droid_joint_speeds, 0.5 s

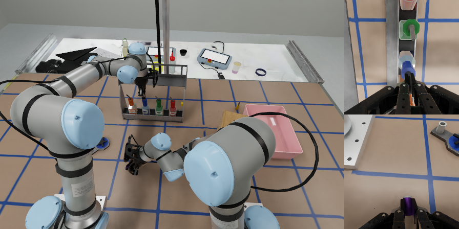R joints 129 -67 129 -175 -63 309, 256 161 49, -4 57 -82, 100 8 0, 16. L joints -101 -115 -81 -72 91 78, 627 119 189, 0 0 -100, -100 -1 0, 7. Camera -110 -63 949, 63 1 -78, 4 -100 1

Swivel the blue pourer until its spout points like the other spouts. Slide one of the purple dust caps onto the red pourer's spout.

[0.00, 0.00, 0.00, 0.00, 0.00, 0.00, 1.00, 0.00, 0.00, 0.00, 0.01, 0.00, -0.01, 0.71]
